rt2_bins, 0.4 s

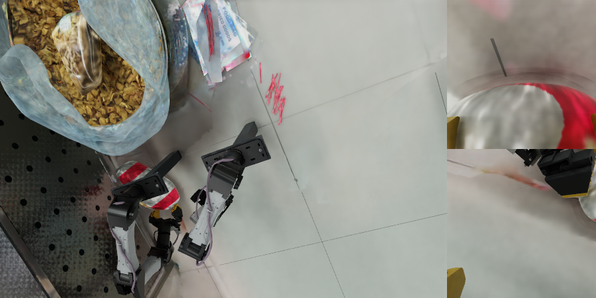R -242 127 116, -30 76 -58, 93 37 1, 94. L -215 336 52, 57 -3 -82, 5 100 -1, 94. Camera 256 -500 1303, -22 33 -92, -40 -89 -23

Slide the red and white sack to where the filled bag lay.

0 128 128 128 128 128 128 0 139 130 129 128 131 127 0
